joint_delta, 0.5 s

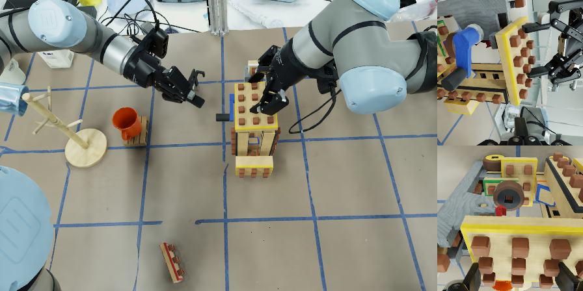R joints 92 -81 99 -115 -59 -266, 554 -79 250, 5 51 -86, -100 3 -4, 77. L joints -87 -119 -77 -128 36 61, 533 47 269, -43 -83 -34, -17 -30 94, 0. Camera 177 -20 802, 42 4 -91, -2 -100 -5

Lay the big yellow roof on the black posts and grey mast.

R500504505493499499459
